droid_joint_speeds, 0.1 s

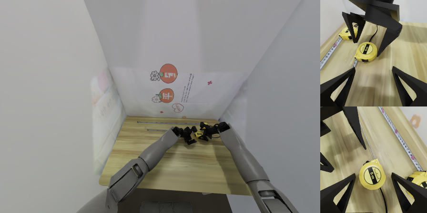R joints -12 -26 6 76 25 -18 72, 602 -300 39, 25 52 -82, 90 -44 0, 89. L joints 29 6 -52 -63 3 15 41, 569 -225 44, 12 -82 -57, -99 -14 0, 89. Torso joints -228. Base. Camera 158 61 800, 72 0 -69, 0 -100 0

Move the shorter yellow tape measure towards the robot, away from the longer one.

[0.00, 0.00, 0.00, 0.00, 0.00, 0.02, -0.02, 0.00, 0.01, -0.02, 0.00, 0.04, 0.00, -0.04, 0.00, 0.01, 0.000, 0.000, 0.000, 0.00]
